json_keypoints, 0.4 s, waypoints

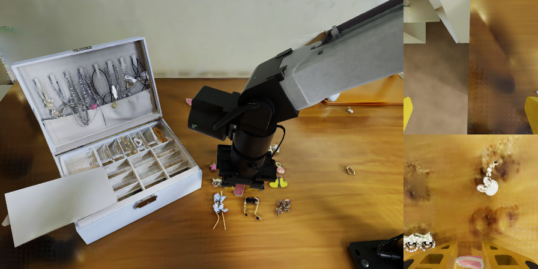R 163 -136 13, 10 -3 -99, -18 -98 1, 20. L 270 445 304, 46 -1 -89, 0 -100 1, 94. Camera -119 -15 453, 69 -10 -71, -9 -99 4
{"right": {"points": [151.1, -132.1, 132.0, 166.5, -116.1, 12.5, 159.5, -155.2, 12.9]}, "left": {"points": [215.0, 446.0, 410.4, 270.3, 387.8, 304.5, 270.2, 501.7, 303.1]}}

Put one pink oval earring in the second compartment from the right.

{"right": {"points": [156.7, -136.9, 163.4, 160.7, -120.4, 44.2, 160.3, -140.4, 43.1]}, "left": {"points": [215.0, 446.1, 410.6, 270.5, 387.9, 304.9, 270.2, 501.9, 303.5]}}
